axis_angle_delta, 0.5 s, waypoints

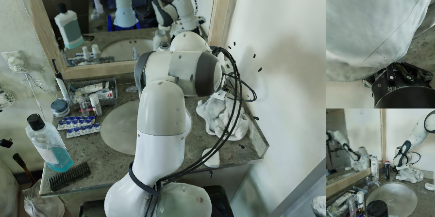R 607 -395 16, 21 -33 -92, 65 75 -12, 7. Camera -218 20 867, 67 -10 -74, -15 -99 0

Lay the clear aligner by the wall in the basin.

position: 0.0 0.2 0.2; rotation: -0.04 0.45 -0.89 0.2; gripper: 0.0
